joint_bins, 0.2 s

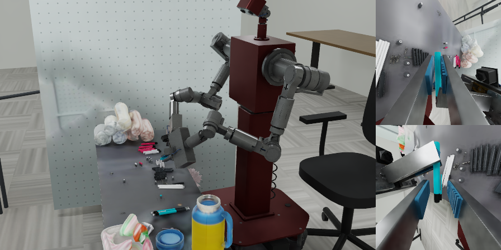R joints 132 -109 50 64 38 -60 -130, 434 84 106, 25 75 -62, 0 -64 -77, 27. L joints -104 -91 115 -101 -37 70 -38, 476 100 108, 34 -72 -60, 0 -64 77, 10. Camera 945 1682 855, -32 -88 -34, -94 34 0

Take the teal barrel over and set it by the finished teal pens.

128 128 128 128 128 128 128 97 128 128 128 128 128 128 128 0
